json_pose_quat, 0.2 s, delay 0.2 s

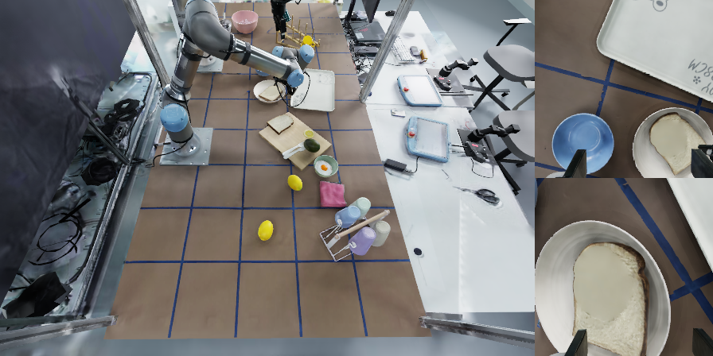R 506 -7 73, -36 24 -90, 75 -51 -43, 88. L 500 181 290, 11 -1 -99, 28 -96 4, 88. Camera 423 -1126 1010, 1 49 -87, 100 0 1
{"right": {"position": [0.506, -0.007, 0.073], "rotation": [0.192, -0.863, -0.455, 0.105], "gripper": 0.088}, "left": {"position": [0.500, 0.181, 0.290], "rotation": [0.014, 0.988, 0.141, 0.056], "gripper": 0.088}}

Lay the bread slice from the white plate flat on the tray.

{"right": {"rotation": [0.192, -0.864, -0.454, 0.104]}, "left": {"position": [0.478, 0.112, 0.155], "rotation": [0.097, 0.940, 0.312, 0.100]}}
